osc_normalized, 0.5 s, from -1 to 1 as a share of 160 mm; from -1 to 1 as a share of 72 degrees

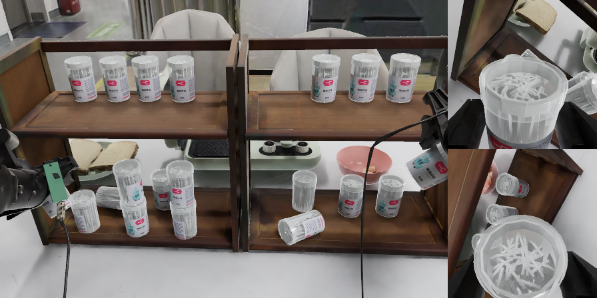R 276 -295 282, 64 -2 -77, -71 -41 -58, 49. L 302 321 201, 80 10 -59, 40 -82 41, 49. Camera -249 -31 604, 86 8 -50, 7 -100 -3

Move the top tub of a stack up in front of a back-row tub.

[0.708, -0.019, 0.383, -0.442, -0.056, 0.206, 0.07, 0.066, -0.131, 0.610, -0.106, 0.151, -0.021, 0.08]
